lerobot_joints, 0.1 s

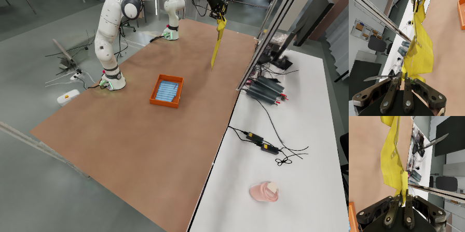R joints 47 31 -8 -60 -11 127 -58, 654 19 489, 60 24 -76, 75 18 64, 12. L joints -26 -23 1 -129 19 151 39, 567 308 508, 70 -16 -69, -70 -34 -63, 11. Camera 873 -1142 877, -24 53 -81, 88 48 5
{"right_j1.pos": 47.4, "right_j2.pos": 30.7, "right_j3.pos": -7.9, "right_j4.pos": -59.9, "right_j5.pos": -11.2, "right_j6.pos": 127.3, "right_j7.pos": -58.2, "right_grip.pos": 14, "left_j1.pos": -25.7, "left_j2.pos": -22.7, "left_j3.pos": 1.4, "left_j4.pos": -129.0, "left_j5.pos": 18.6, "left_j6.pos": 150.7, "left_j7.pos": 38.8, "left_grip.pos": 13}

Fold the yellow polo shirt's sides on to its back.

{"right_j1.pos": 47.4, "right_j2.pos": 31.5, "right_j3.pos": -8.6, "right_j4.pos": -58.4, "right_j5.pos": -12.7, "right_j6.pos": 125.7, "right_j7.pos": -58.3, "right_grip.pos": 0, "left_j1.pos": -25.9, "left_j2.pos": -21.5, "left_j3.pos": 0.6, "left_j4.pos": -127.9, "left_j5.pos": 18.8, "left_j6.pos": 150.4, "left_j7.pos": 38.3, "left_grip.pos": 0}
